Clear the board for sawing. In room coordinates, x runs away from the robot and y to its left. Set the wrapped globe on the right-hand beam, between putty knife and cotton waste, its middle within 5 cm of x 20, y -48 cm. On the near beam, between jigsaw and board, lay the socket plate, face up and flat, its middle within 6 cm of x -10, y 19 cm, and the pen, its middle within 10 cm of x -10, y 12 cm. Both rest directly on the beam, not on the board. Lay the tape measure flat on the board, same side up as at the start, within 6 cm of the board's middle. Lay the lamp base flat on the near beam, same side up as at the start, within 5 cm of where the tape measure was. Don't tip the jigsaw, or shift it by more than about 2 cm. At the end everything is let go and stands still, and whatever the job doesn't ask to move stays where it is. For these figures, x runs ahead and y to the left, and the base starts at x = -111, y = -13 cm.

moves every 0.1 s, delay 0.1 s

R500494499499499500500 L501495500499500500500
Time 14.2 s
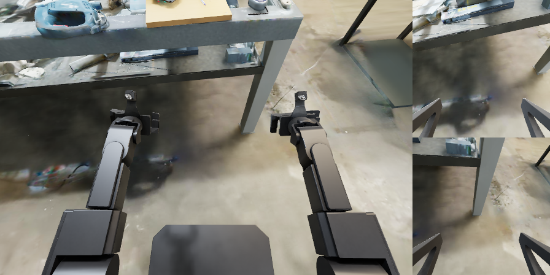C560 R575629347508555583599486500099e582605230 L445630348494556583599512499099e437605231

R500486500498498501500 L501488501498500499500
R502467500496497502500 L505472501496501499500
R506452499495496501500 L507456501495501499500
R508435501497495501500 L511438506496502497500
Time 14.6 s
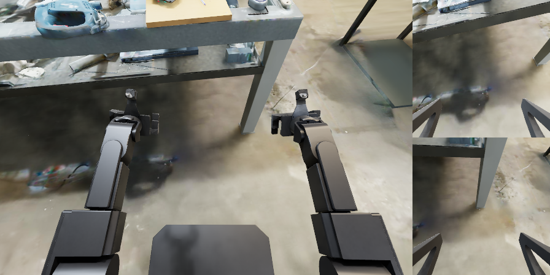C560 R574627344503564577599490504099e584605231 L446629344494565576599512498099e437605232

R508427503496495502500 L513429509495502497500
R508424503496495502500 L512426508495502498500
R508426502496494502500 L514428507495503497500
R508429500496494502500 L514432505495503497500
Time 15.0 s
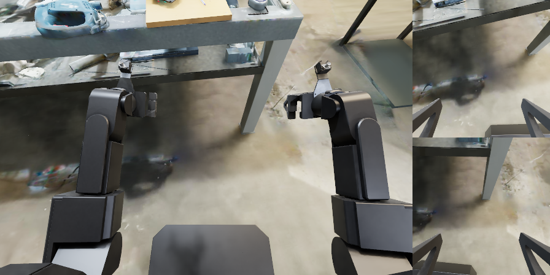C560 R576605342494575566599497513099e592600239 L450607344497577564600508495099e435602243

R509430499496495501500 L514433505495502498500
R508431499495495501500e588433536 L515434504494502497500
R508433498495494501500e614399534 L497438498490505509500e366338586
R518444493493493491500 L493442496489503508500e417348570
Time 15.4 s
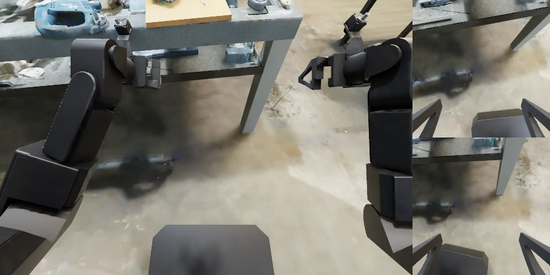C560 R576581341480580556598511519099e608587252 L458586345507583556600497492099e415582264

R510448495494494495500 L500446494490502506500e459373551
R492462496495493502500e528440517 L499456497494502505500
R501470496497495498500e522448509 L502467499497502502500
R506478497498498497500 L502485498496501500500
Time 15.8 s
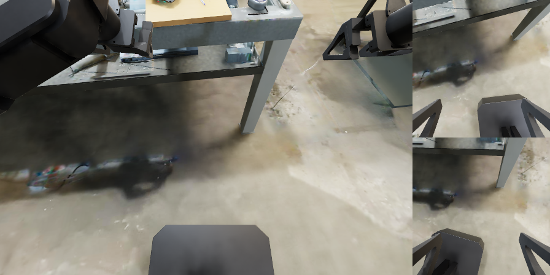C560 R580563339478586547596510526099e633555260 L459567344505589544599500489099e396540283

R502485499499499498500 L499488500
R498494499e504486502 L497489501e497481502
R498496499e504489501 L496494500e497486500
R502496499 L495495501
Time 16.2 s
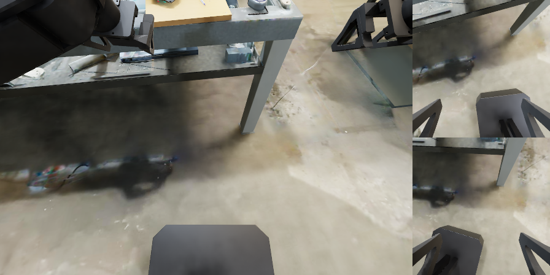C560 R580559339478587545596510526099e636547261 L460564343505591541599500488099e396533285

R500496500 L498495501
R499496500 L498496501
R499496500 L498496501
R499497499 L498497501
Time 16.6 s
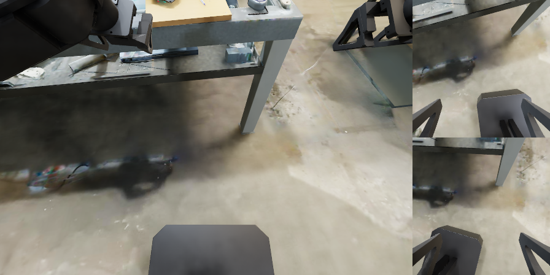C560 R581558339479587545596510526099e637546261 L459564343505591542599500488099e396532285

hold
hold
hold
hold
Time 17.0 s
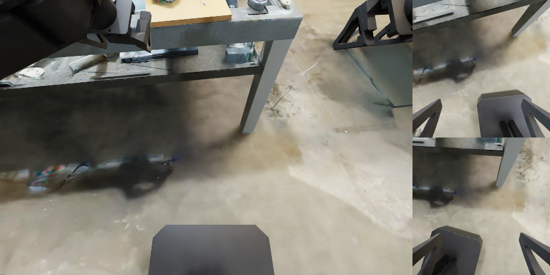C560 R580558339479586546596509527099e637546261 L459563343504591542599500488099e395531285

B505499502
B510498503
B515497504
B518496504
B520495504
B520495504
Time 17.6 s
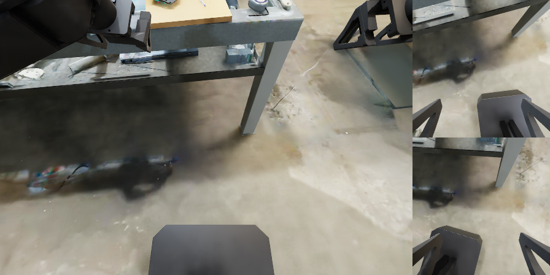C560 R579556344479586546596509526099e635544266 L458561349505591542599500488099e394529291

B520495504
B520495504
B520495504
B520495505
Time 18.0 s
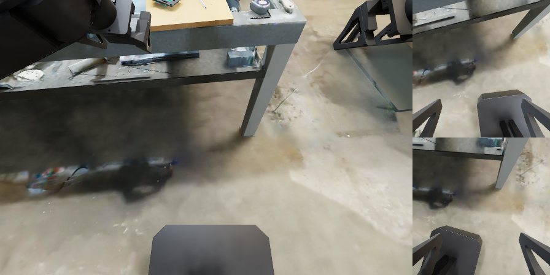C560 R577561341479586546596509526099e633549263 L456566346505591542599500488099e392534288

B520495505
B520495505
B520495504
B519495504
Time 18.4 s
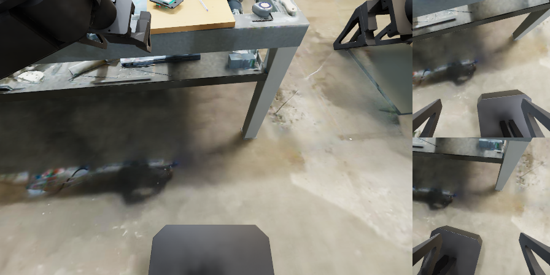C559 R579559341479586546596509526099e634547263 L457565347505591542599500487099e393532289

B519495504
B519495504
B520495505
B520495505
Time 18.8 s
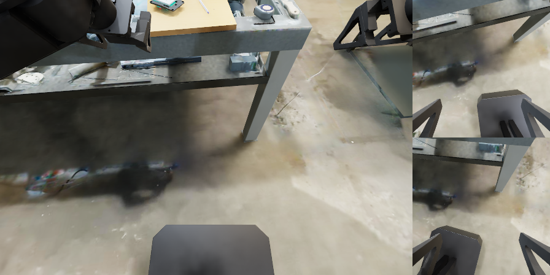C560 R578559340479586546596509527099e634547262 L456564345505591542599500488099e392532287

B520495505
B520495505
B520495504
B520495504
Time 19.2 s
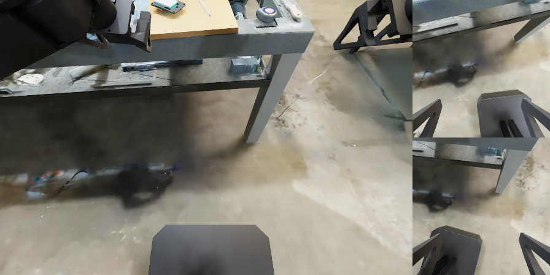C560 R582557339479586546596509527099e638545261 L460562344505591542599500488099e396530285

B520495504
B520495504
B519495504
B519495505
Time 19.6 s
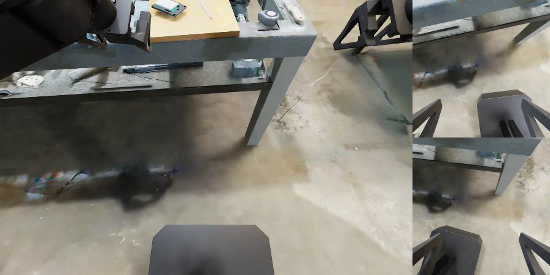C560 R576556342479586546596509527099e632545265 L455562347505591542599500488099e391530289

B519495505
B519495504
B520495504
B520495504
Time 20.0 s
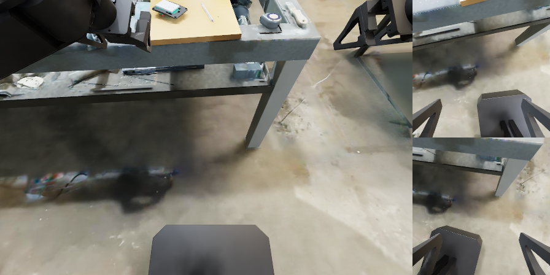C560 R579559343479586546596509527099e635547265 L457564348505591542599500488099e393532290

B520495504
B520495505
B520495505
B520495505
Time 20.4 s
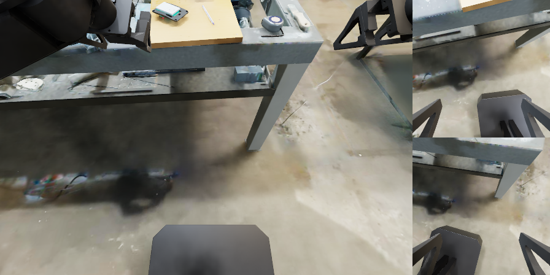C560 R575559343479586546596509527099e631547266 L453565347504591542599500488099e390533289

B520495505
B520495504
B519495504
B519495504
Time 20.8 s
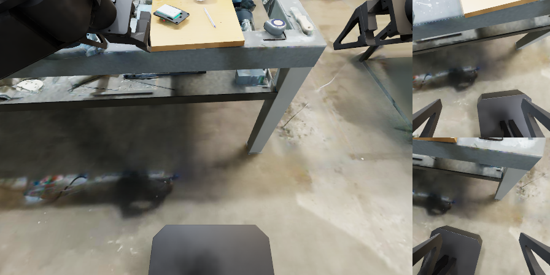C560 R578559342479586546596509528099e635547265 L456565346504591542599500489099e393533287

B519495504
B519495504
B520495505
B520495505
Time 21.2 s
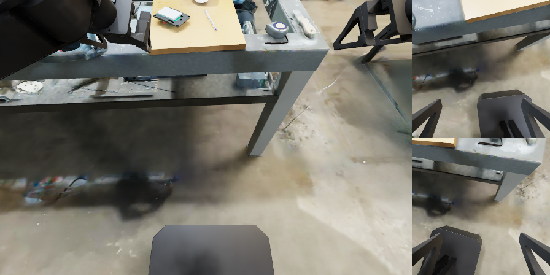C559 R574558343479586546596509527099e631546266 L453563347504591542599500489099e389531288

B520495505
B520495504
B520495504
B520495504
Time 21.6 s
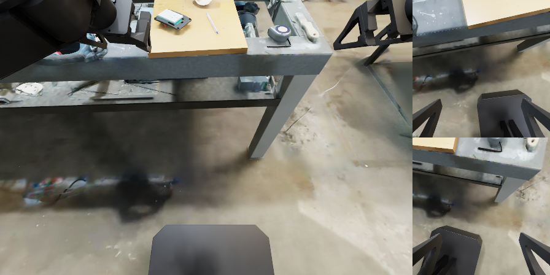C560 R578558344479586546596509527099e635546267 L457564348504591542599500489099e393531289

B520495504
B519495505
B519495505
B519495505
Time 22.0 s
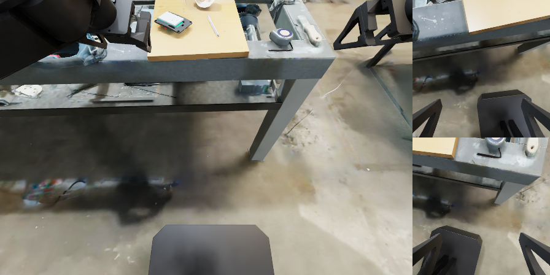C560 R576555341479586546596509527099e633543263 L455560346505591542599500488099e391528288

B519495504
B520495504
B520495504
B520495504
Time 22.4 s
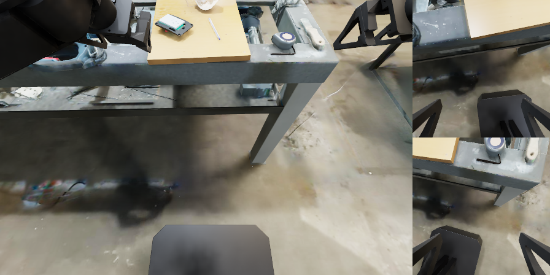C559 R577559341479586546596509527099e633547263 L456564345505591542599500488099e392532287

B520495505
B520495505
B520495505
B519495505
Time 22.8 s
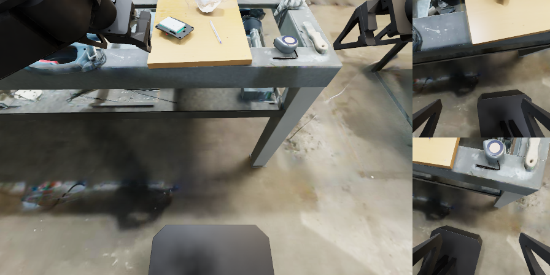C559 R579560347479586546596509527099e635548269 L457565351504591542599500488099e393533293

B519495504
B519495504
B519495504
B520495504
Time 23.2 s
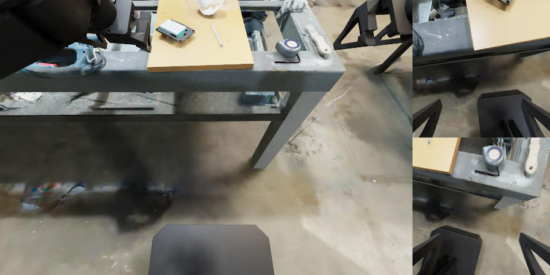C560 R578560341479586546596509527099e635548263 L457565345504591542599500488099e393533287

B520495504
B520495505
B520495505
B520495505
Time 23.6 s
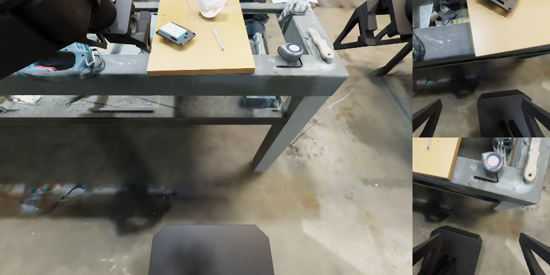C560 R573557338479586546596509527099e630545261 L452562342504591542599500489099e388530284

B520495505
B519495504
B519495504
B519495504
